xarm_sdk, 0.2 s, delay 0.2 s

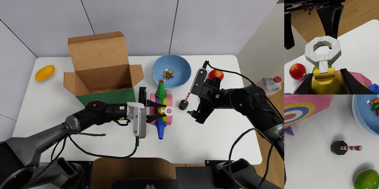R 242 -181 255, 34 32 -89, 88 -45 17, 99. L 198 -53 276, 10 -95 -28, -92 2 -40, 28. Camera 1 -3 862, 41 3 -91, 0 -100 -4
right.set_servo_cartesian([241.6, -181.1, 255.3, 169.1, -25.3, 67.7])
right.set_gripper_position(839)
left.set_servo_cartesian([198.1, -52.8, 276.1, -125.0, -60.8, -142.5])
left.set_gripper_position(239)

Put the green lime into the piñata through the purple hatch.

right.set_servo_cartesian([274.8, -225.3, 207.8, 177.4, -14.9, 48.4])
right.set_gripper_position(850)
left.set_servo_cartesian([198.1, -52.8, 276.0, -124.9, -60.7, -142.7])
left.set_gripper_position(0)
